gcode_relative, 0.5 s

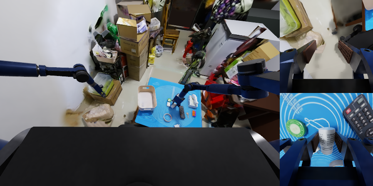R 455 -392 31, -1 1 -100, -79 -62 0, 35. L 448 338 244, 3 -9 -100, -61 -79 5, 54. Base. Camera 22 1 947, 54 0 -84, 0 -100 1

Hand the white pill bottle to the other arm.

T1 G91 G1 X6.3 Y1.0 Z30.7 A0.6 B-0.5 C-0.3 S29.7
T2 G91 G1 X0.0 Y0.0 Z0.0 A0.0 B0.0 C0.0 S55.6
